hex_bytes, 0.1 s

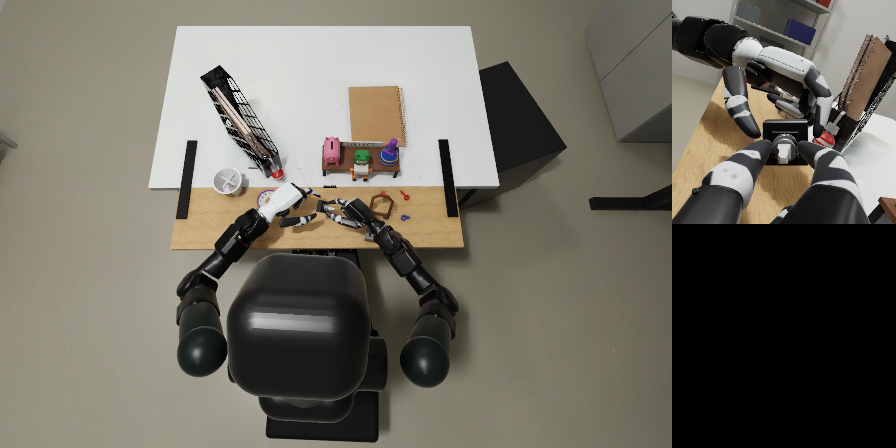R -17 990 392, -97 9 21, 17 -35 92, 19, tips 6 53 210, 13 88 202, -3 55 138, -25 64 135, -47 75 136. L -49 997 405, 95 29 -8, 21 -43 88, 49, tips 6 40 185, 15 140 186, 25 88 133, 47 96 126, 69 107 120. Camera 1120, 1 95 32, 100 -1 0

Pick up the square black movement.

800800800800800800FFF8008008008008008008008008008008008008008008007E680282D8007FE809674800800800800800800800800800800800800800800800
